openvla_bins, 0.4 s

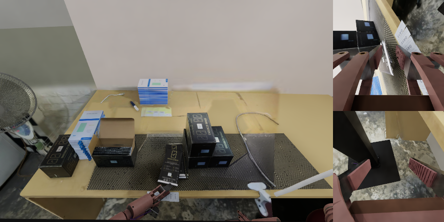R 232 470 543, -64 51 57, 18 -63 75, 80. L 5 335 614, 69 -7 72, -32 87 39, 30. Base. Camera 688, -1 -76 -65

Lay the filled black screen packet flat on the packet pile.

128 128 128 128 128 128 254 121 126 129 128 128 128 0 128 128 128
